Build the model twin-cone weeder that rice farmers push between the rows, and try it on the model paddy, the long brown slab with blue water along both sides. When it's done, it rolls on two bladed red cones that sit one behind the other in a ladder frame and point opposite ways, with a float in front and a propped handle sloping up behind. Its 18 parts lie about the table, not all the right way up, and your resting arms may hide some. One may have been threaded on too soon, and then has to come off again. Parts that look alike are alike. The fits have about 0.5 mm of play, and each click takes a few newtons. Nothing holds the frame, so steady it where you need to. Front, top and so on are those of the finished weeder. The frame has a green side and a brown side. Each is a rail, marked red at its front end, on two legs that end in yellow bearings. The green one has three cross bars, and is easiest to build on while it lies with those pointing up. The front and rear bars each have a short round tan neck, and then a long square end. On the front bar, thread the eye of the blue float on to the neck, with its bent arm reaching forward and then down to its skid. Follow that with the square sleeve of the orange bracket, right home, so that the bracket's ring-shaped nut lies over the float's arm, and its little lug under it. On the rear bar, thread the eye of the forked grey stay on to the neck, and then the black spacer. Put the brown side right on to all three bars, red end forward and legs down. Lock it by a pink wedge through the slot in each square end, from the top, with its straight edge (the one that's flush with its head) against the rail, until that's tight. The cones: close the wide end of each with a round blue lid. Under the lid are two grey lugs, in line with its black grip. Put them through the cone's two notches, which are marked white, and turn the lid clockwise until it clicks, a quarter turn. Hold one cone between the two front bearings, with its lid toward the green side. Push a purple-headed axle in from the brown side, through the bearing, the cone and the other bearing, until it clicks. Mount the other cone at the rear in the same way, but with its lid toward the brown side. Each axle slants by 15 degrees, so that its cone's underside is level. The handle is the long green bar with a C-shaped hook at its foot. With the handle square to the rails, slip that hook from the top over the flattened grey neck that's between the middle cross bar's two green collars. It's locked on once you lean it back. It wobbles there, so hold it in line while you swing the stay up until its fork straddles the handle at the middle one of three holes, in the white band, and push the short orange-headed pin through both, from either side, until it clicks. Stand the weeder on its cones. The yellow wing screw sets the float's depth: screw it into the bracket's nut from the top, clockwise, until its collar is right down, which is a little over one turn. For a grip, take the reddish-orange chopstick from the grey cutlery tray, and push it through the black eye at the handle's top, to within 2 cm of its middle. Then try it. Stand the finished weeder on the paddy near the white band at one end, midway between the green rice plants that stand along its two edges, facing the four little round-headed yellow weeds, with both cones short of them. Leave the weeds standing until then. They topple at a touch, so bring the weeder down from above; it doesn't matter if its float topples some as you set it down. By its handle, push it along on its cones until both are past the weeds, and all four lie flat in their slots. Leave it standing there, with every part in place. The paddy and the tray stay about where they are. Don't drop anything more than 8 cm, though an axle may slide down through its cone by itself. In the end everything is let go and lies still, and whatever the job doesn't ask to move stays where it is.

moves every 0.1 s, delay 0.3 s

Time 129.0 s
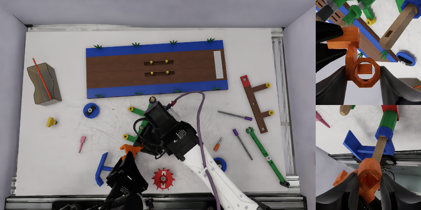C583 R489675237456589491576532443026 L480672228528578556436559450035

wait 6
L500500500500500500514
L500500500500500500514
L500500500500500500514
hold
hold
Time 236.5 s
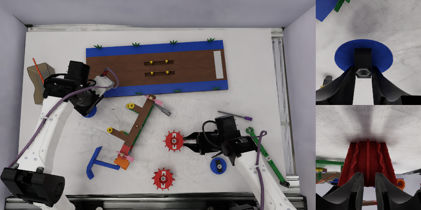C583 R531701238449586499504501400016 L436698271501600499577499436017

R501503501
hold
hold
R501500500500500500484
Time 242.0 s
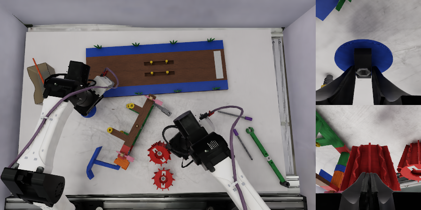C583 R514680235478598504570518431002 L435697271496600500577503436017

R493489493522462476498 L506384490542498522490
R504492495518466479498 L501389485542496519490
R510490498516468482498 L500392482542495516490
R536474502511470488498 L500396475542495511490
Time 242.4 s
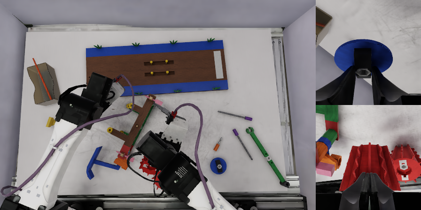C583 R502672228491597521597513480002 L441670268467590530564545437017

R558460504507472492498 L498397471542495508490
R576447500507473497498 L508416470537498502490
R588440495507474500498 L518434470530502499490
R590444483508472500498 L538467472520508498490
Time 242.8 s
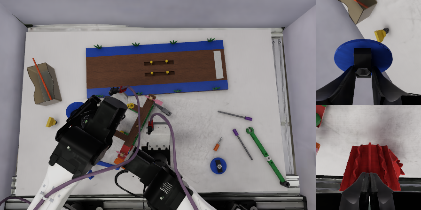C583 R505671226495597525599502511002 L445646261456570556554571455017

R585453476508470499498 L552492474511512499490
R576466472508471498498 L561512471505515500490
R569473470509474497498 L564523468501516500490
R554480474509480497498 L563530462499516502490
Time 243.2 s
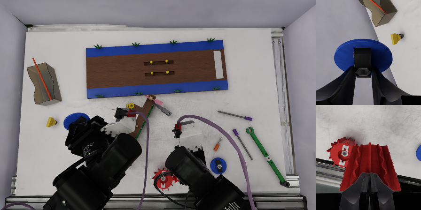C583 R530653225485594530595505530002 L456635253462557572549579463017

R543485478509485497498 L562533459498516502490
R526492487507490497498 L558535452498517503490
R515498494504494497498 L554534447498517503490
R508500499503496497498 L548535441497518503490
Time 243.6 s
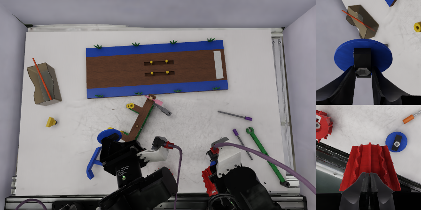C583 R547645219479592533589504546002 L474643243474559576539579452017

R506501502503498498498 L544535437497518503490
R506501503503499498498 L535535437497517504490
R506501503503500498498 L529532439498516504490
R505499503503500498498 L520526450499513503490
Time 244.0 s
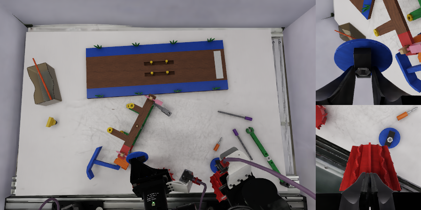C583 R550644216477591534586502551002 L491654226486561578521579442017

R504497503504500499498 L513519460499510502490
R503497503504500500498 L507510477500506500490
R502497503503501500498 L504504489
R501499503 L503501495
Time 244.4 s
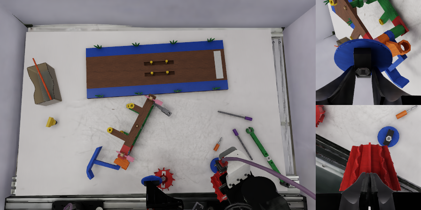C583 R551644216478592533585502552002 L500665207496563577502577437017

R500500503 L503500497500500497490
R499500502 L504499497500500497490
L504499497500500497490
L504499497500500497490
